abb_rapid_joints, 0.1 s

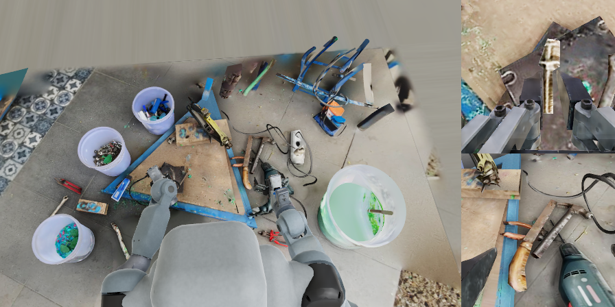R joints -91 67 22 116 21 -27 8, 418 -202 193, 81 14 -58, 16 -99 -1, 101. L joints 60 -73 -12 -86 -61 33 -56, 489 278 60, 46 25 -85, 47 -88 -1, 14. Camera 25 -37 1443, 37 -2 -93, -9 -100 -2
T_ROB_R: MoveAbsJ [-91.2,66.9,21.5,115.7,20.6,-26.6,8.1], vmax, fine, tool0;
T_ROB_R: g_MoveTo 101.4;
T_ROB_L: MoveAbsJ [60.2,-72.8,-12.0,-86.1,-61.3,32.5,-55.6], vmax, fine, tool0;
T_ROB_L: g_MoveTo 14.3;

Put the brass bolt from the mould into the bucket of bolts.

T_ROB_L: MoveAbsJ [57.6,-69.0,-13.2,-91.3,-70.7,35.1,-63.7], vmax, fine, tool0;
T_ROB_L: g_MoveTo 0.0;
